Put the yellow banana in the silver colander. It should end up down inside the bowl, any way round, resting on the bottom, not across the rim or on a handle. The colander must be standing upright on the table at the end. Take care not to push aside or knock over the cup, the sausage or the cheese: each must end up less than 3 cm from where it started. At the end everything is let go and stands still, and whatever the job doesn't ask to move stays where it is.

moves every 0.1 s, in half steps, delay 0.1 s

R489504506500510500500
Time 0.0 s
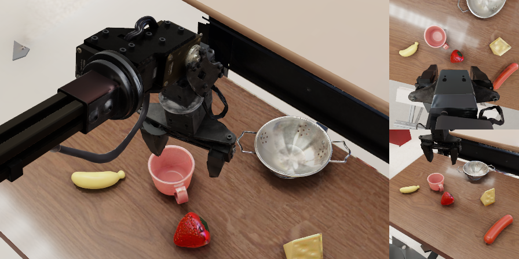C552 R498617336506599509409502541056

R482504510500522500500
R471510516500530500500
R463518520500536500500
R461524520498534500500
R461530520496534503500
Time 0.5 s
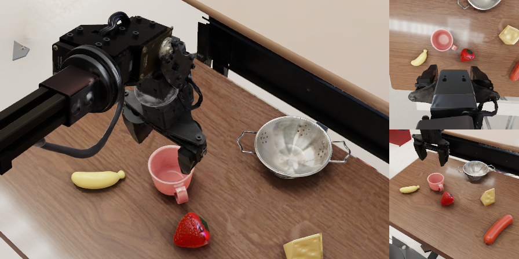C552 R490620340506600508425499566056

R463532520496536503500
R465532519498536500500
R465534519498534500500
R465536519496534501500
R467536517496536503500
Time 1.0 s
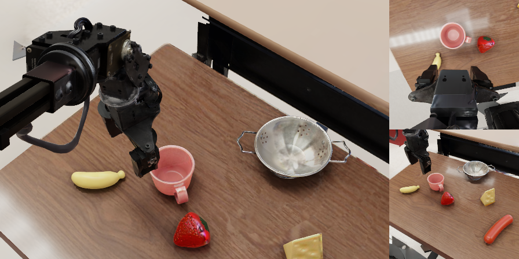C552 R480628346503600504451498587056

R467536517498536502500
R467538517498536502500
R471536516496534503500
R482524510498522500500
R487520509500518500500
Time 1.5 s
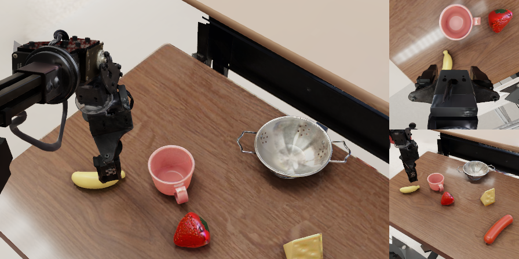C552 R473637350502600500476500597056

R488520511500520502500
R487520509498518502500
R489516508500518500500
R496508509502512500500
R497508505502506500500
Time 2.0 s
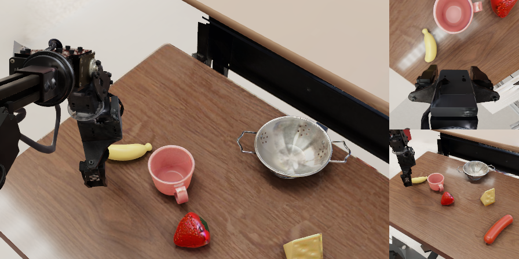C552 R469642351500600498490502599056

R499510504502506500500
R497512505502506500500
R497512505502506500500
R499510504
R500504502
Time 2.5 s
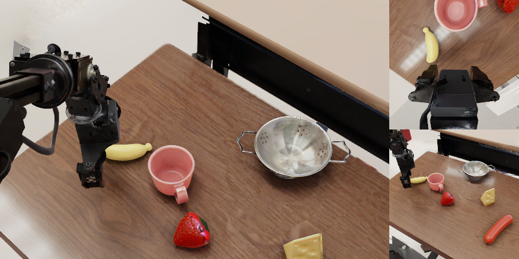C552 R468644352500600500492500600056

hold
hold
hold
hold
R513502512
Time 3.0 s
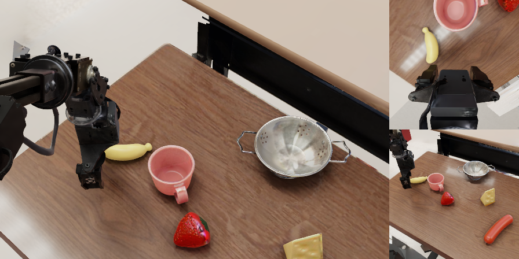C552 R468645353500600500494500600056

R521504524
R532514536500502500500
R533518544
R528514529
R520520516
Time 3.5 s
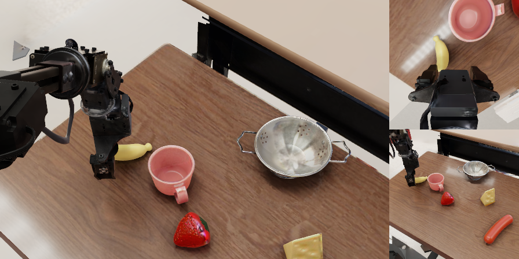C552 R472648358500600499494501600056

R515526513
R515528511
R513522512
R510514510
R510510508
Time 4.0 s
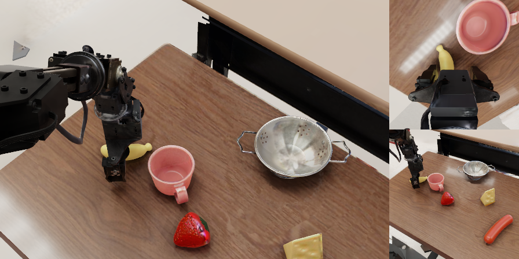C552 R474654361499600497494502600056

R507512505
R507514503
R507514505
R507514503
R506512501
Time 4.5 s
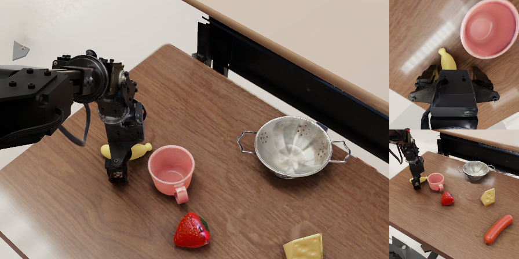C552 R474656362500600499494501600056

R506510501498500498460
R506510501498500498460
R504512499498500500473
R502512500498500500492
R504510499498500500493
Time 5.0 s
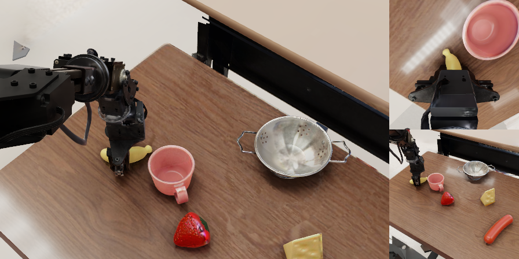C552 R475656362500600499494501600023

R504508497498500500493
R504508497498500500493
R504508497
R504508497
R504508497
R504508497
R504508497
R504508499
R502506500
R502506498
R504508497
R502506498
hold
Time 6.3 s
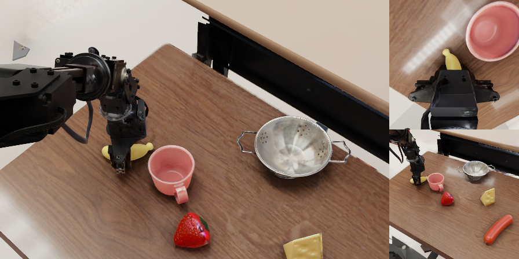C552 R475656364500600501494499600023

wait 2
R502482500
R504462499
R516438497
R527414503
R550416504505500497490
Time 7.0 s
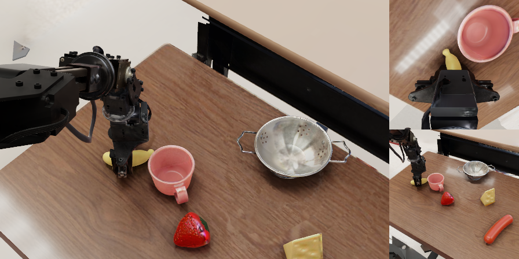C552 R476654360498600493494507600023

R565420509509500496490
R572440504508502498504
R576456503505502497500
R551466502505502497490
R553476502
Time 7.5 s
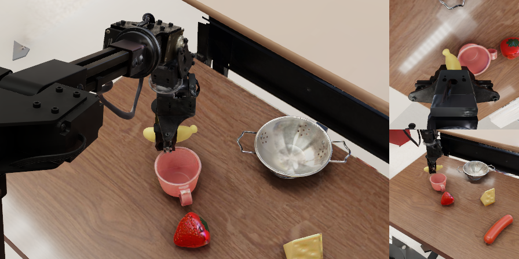C552 R492643362498600496495504600022

R565480499502500498504
R555480499
R555490497
R565492497
R549490500
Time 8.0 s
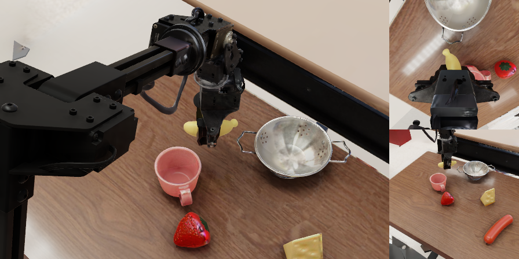C552 R505641362499600498494502600022

R556492495
R565492497
R551490500
R548490496
R544488497
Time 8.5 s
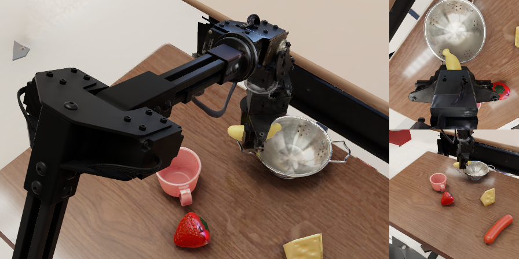C552 R519643362498600498495502600022

R541488500
R536488497
R522486498
R518484498
R518482500
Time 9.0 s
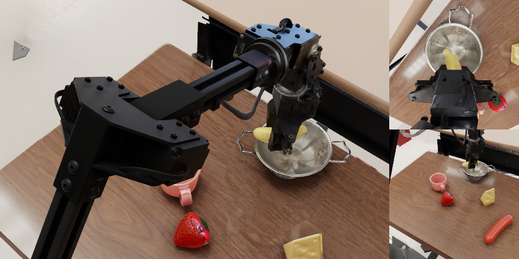C552 R527644362498600499495501600022

R518482500
R518482498
R516482499
R516482499
R512482500
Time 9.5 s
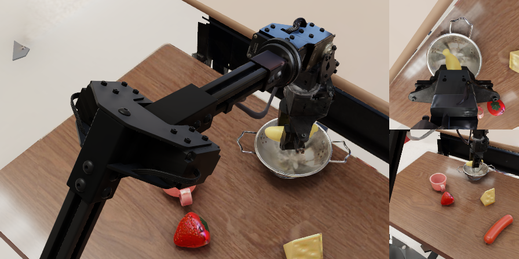C552 R530644362498600499495501600022

R506482499
R502482500
R502482500
R502482500
R502480500
R502484500
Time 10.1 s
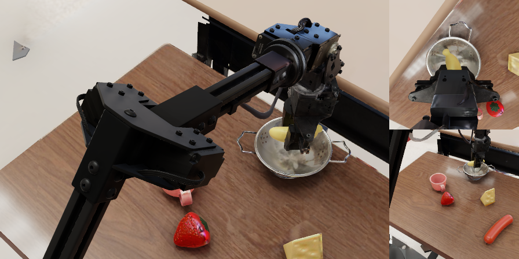C552 R532644362498600498495502600022

R502488500
R500492500
R500496500
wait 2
R501524504
R502552508
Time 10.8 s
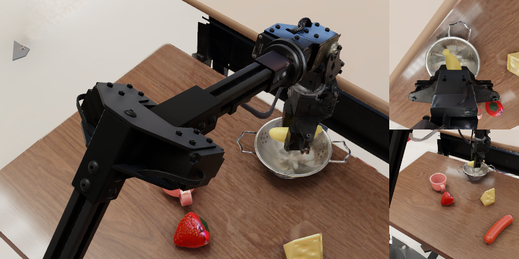C552 R532644362498600498495502600022

R501556506
R496556503
R496536501500500502514
R496516501500500502511
R498508502500500500507
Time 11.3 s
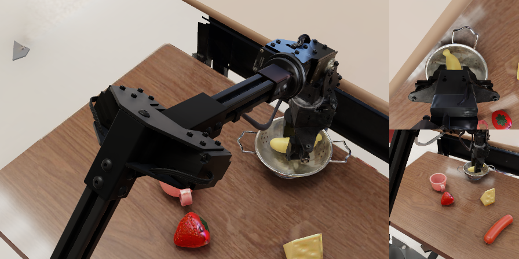C552 R533651363500600500495500600033

R498506502
R496508503
R496508501
R498480500
R498448500
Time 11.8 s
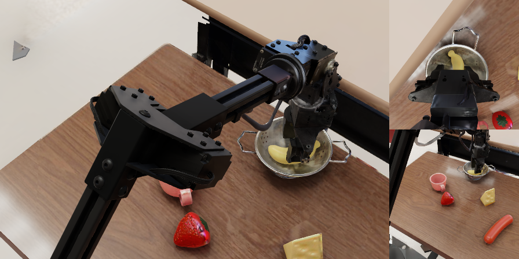C552 R533651363500600500495500600033

R498420500500500500523
R500406500502500500523
R505406505505500497513
R503424505
R500460502
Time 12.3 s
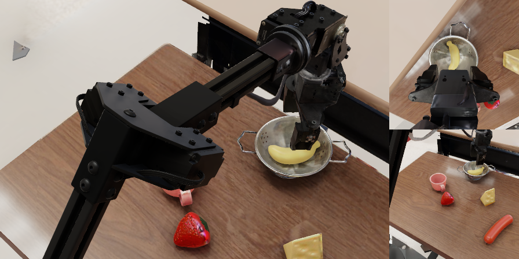C552 R532637362497600496494504600056

R500480502
R498488500
R498488500
R498488500
R498488500
R500490502
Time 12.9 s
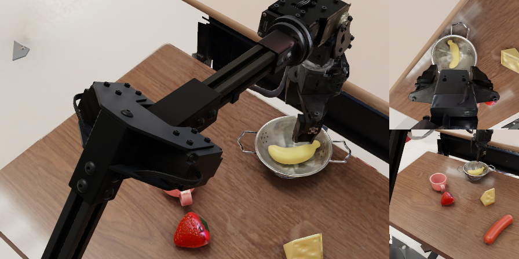C552 R532635363498600497494503600056

hold
hold
hold
hold
hold
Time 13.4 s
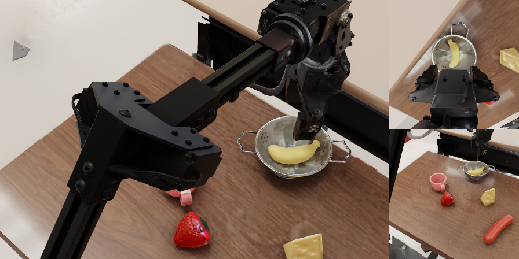C552 R532634363498600497494503600056

hold
hold
hold
hold
hold
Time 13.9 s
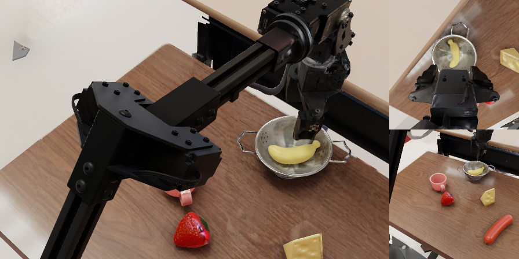C552 R532634363498600497494503600056

hold
hold
hold
hold
hold
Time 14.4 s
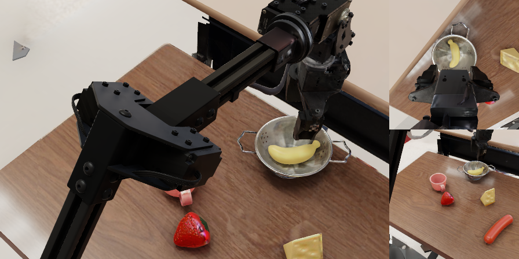C552 R532634363498600497494503600056

done
